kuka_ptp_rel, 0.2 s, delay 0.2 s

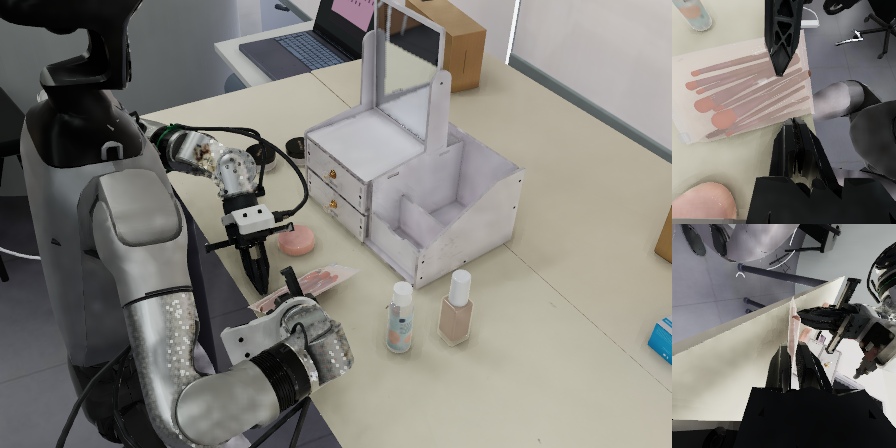R joints 2 -51 0 -15 -73 -69 -1, 166 -91 29, 18 83 -53, -8 55 83, 5. L joints -32 37 -48 -34 -8 52 -49, 160 -30 10, -10 -69 -72, -99 14 0, 0. Camera -95 -693 712, 38 67 -64, 87 -49 0

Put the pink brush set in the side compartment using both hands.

R: PTP_REL {A1 -0.24, A2 -0.17, A3 0.02, A4 -0.36, A5 -0.08, A6 -0.04, A7 0.39}
R: GRIP(0.0)
L: PTP_REL {A1 -0.31, A2 -0.86, A3 -0.34, A4 0.38, A5 0.16, A6 0.82, A7 0.18}
